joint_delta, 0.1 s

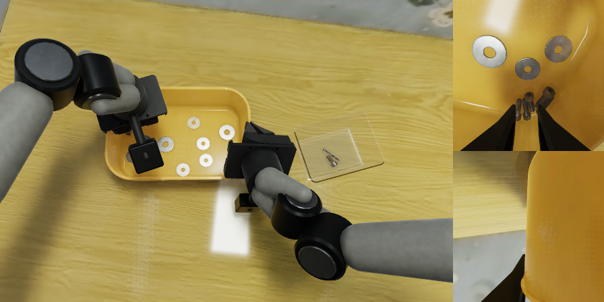R joints -65 20 -111 -90 -76 39 -48, 480 -17 65, 82 6 -57, 3 99 13, 3. L joints -42 30 -42 -70 -59 -49 -66, 511 175 39, 7 3 -100, -29 96 1, 21. Camera 269 68 656, 28 -7 -96, -5 -100 6

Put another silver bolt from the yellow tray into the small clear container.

R500501499499502498498497 L503493503508495500502501
